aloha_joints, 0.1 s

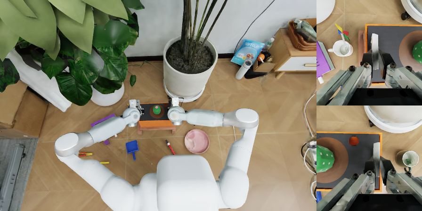R joints 22 61 -74 99 134 -7 67, 553 -54 325, 50 -1 -86, 0 -100 1, 10. L joints -26 -37 79 -104 -128 17 -47, 557 190 323, 50 -8 -86, -4 -100 7, 10. Camera 44 59 1506, 41 0 -91, -5 -100 -2
[-0.460, -0.648, 1.387, -1.817, -2.235, 0.295, -0.823, 0.10, 0.391, 1.071, -1.297, 1.733, 2.346, -0.117, 1.176, 0.10]

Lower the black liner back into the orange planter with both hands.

[-0.448, -0.653, 1.393, -1.812, -2.221, 0.285, -0.814, 0.00, 0.380, 1.079, -1.301, 1.724, 2.336, -0.112, 1.161, 0.00]
